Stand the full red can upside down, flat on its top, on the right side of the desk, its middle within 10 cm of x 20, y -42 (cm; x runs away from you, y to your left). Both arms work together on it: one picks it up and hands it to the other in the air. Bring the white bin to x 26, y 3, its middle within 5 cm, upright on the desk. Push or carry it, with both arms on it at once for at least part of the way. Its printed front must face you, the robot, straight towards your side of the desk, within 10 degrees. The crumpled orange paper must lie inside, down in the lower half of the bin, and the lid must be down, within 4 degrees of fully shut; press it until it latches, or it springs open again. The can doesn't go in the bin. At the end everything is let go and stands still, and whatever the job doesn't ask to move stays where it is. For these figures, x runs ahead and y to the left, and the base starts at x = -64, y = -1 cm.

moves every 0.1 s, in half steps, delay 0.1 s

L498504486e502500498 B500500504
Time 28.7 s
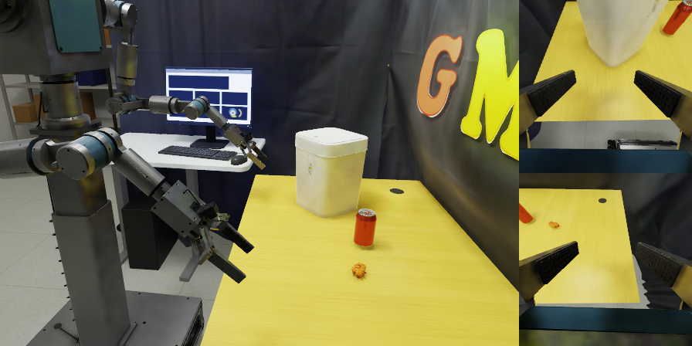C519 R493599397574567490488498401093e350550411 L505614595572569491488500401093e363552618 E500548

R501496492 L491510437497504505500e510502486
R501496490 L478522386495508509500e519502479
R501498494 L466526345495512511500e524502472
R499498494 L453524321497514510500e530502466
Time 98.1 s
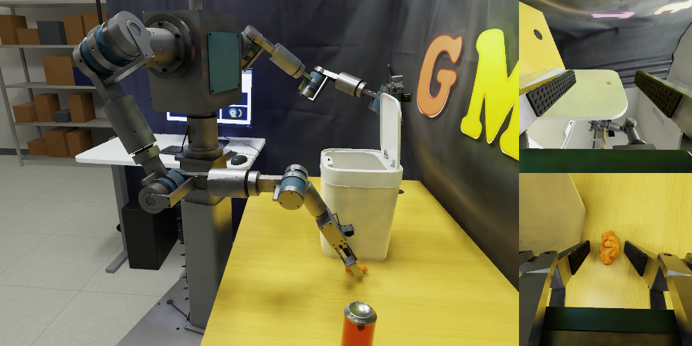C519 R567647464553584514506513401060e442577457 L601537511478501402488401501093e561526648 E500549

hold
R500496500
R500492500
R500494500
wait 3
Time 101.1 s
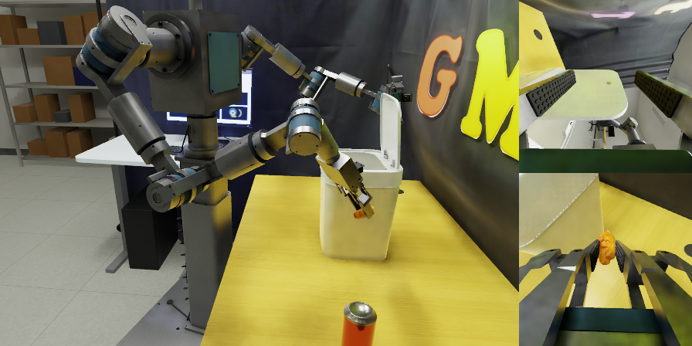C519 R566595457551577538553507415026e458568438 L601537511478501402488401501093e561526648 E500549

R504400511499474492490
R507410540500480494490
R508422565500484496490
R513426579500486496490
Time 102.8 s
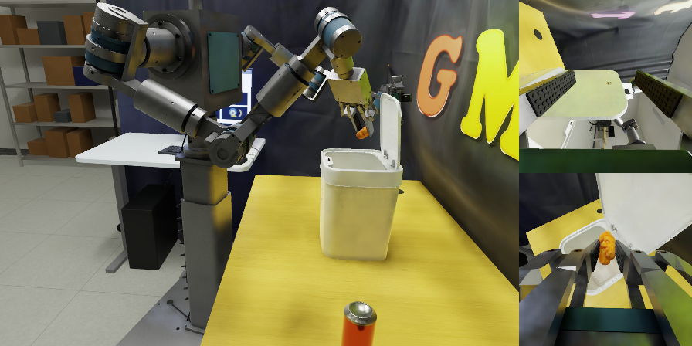C519 R571553493542575552576502435025e485545449 L601537511478501402488401501093e561526648 E500549

R531582548499510520490e502500523
R531610554496514523490e503500529
R529634553491516527490e503500531
R522654547487518527490e504496533
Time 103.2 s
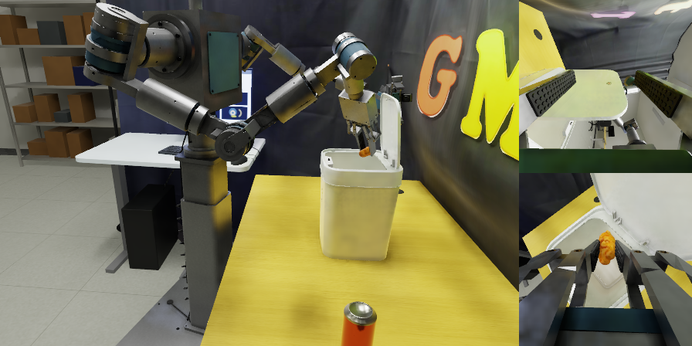C519 R578573503534582547569513428025e485545453 L601537511478501402488401501093e561526648 E500549

R514664535483520524490e501498536
R501672519479520523490e501498536
R494668500477520519490e502496533
R489652483476518516490e501496530
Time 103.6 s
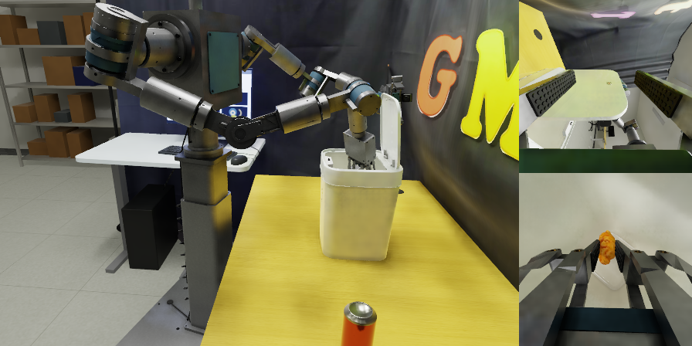C519 R579609508524592531554514417025e486544460 L601537511478501402488401501093e561526648 E500549

R484632470476516511490e500496528
R485604465479512506490e498500522
R486576469482508505490e498500518
R490544480491504504490e500498511
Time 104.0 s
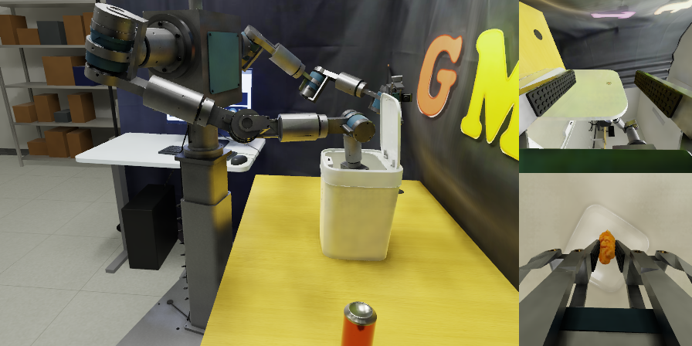C519 R576634502519597513543503410025e486544465 L601537511478501402488401501093e561526648 E500548

R497514493e499500503
hold
hold
hold
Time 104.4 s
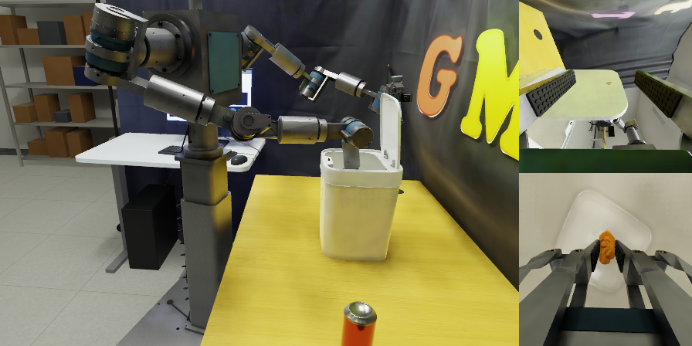C519 R575638500518598510542501409025e486543467 L601537511478501402488401501093e561526648 E500548

hold
R500500500499500498532 L500500500500500500460
R500500500499500498532 L500502500500500500460
R500502500500500500528 L500502500500500500460
R500502500500500500510 L500500500500500500460
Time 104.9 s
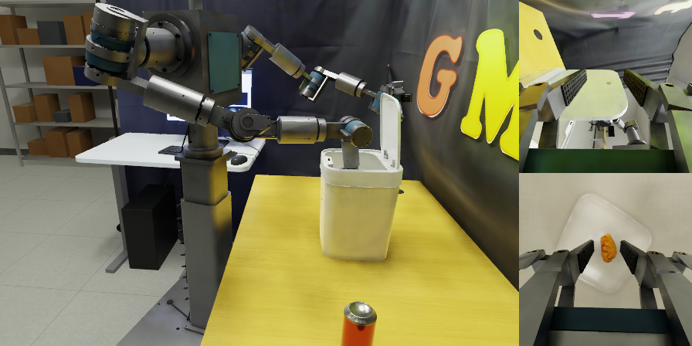C519 R576638501519598510543501409050e485544467 L601537511478501402488401501055e561526648 E500548

L500500500500500500460
L500500500500500500468
L500500500500500500488
hold
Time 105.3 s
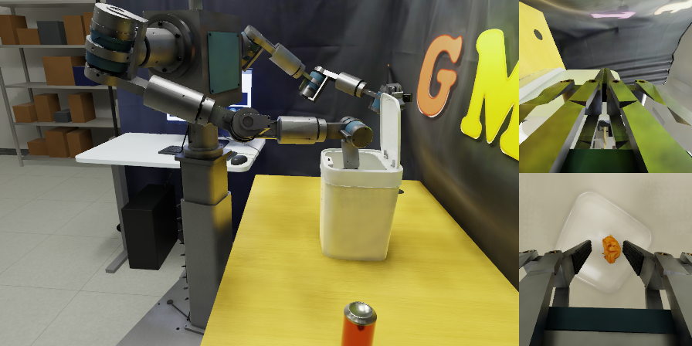C519 R575638501519598510542501409055e485544467 L601537511478501402488401501000e561526648 E500548

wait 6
R500484500499500503500
R500470500
R500438500498498505500
R497412499497498508500
